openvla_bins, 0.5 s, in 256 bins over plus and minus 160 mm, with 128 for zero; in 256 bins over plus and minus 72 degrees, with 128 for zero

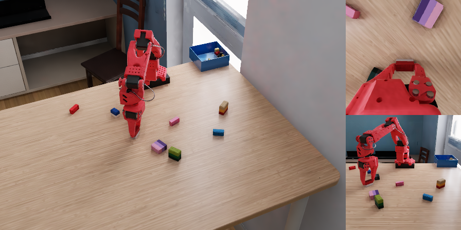R -105 39 1251, 1 76 65, -32 61 -72, 31. Camera 857, 0 -77 -64

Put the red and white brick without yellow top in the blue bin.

136 108 113 130 129 128 0
